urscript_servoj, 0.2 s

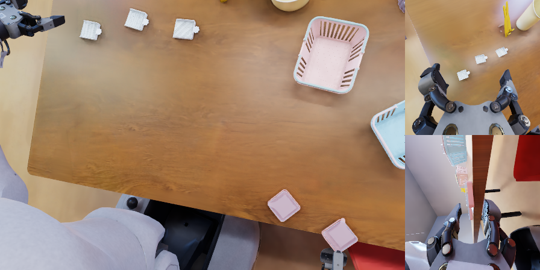R joints -115 -69 119 -45 49 -52 75, 141 -458 6, 97 22 -12, -12 -3 -99, 48. L joints 84 -85 -117 -117 60 -34 -70, 452 344 238, 77 -23 -59, -26 -97 3, 121. Camera 323 -276 854, -4 26 -97, 35 -90 -26
servoj([-2.0131, -1.2068, 2.0798, -0.7869, 0.8634, -0.9054, 1.3004]) # right
rq_move(153) # right
servoj([1.4613, -1.4868, -2.0485, -2.0333, 1.0550, -0.5908, -1.2187]) # left
rq_move(0) # left

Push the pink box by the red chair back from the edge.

servoj([-2.0384, -1.2052, 2.0941, -0.7779, 0.8952, -0.9089, 1.3374]) # right
rq_move(154) # right
